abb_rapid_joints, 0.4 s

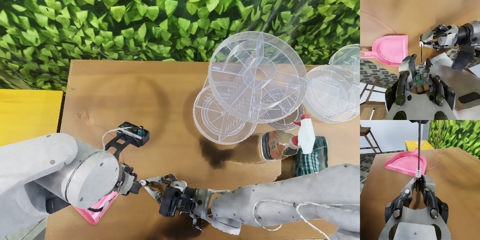R joints -154 73 111 -123 7 22 -56, 298 57 60, 31 94 -16, 95 -30 6, 14. L joints -45 -49 24 -117 -49 36 -65, 303 89 168, -7 -19 -98, -42 -89 20, 21. Camera 299 7 720, 29 -7 -96, -1 -100 7
T_ROB_R: MoveAbsJ [-153.9,73.5,111.0,-123.5,6.5,21.7,-55.8], vmax, fine, tool0;
T_ROB_R: g_MoveTo 14.2;
T_ROB_L: MoveAbsJ [-45.4,-48.8,23.7,-116.6,-49.1,36.1,-65.0], vmax, fine, tool0;
T_ROB_L: g_MoveTo 20.8;

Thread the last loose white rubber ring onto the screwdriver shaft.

T_ROB_R: MoveAbsJ [-144.6,70.8,109.7,-126.6,7.9,16.1,-52.2], vmax, fine, tool0;
T_ROB_R: g_MoveTo 0.0;
T_ROB_L: MoveAbsJ [-53.9,-39.9,26.4,-113.6,-43.1,29.3,-78.6], vmax, fine, tool0;
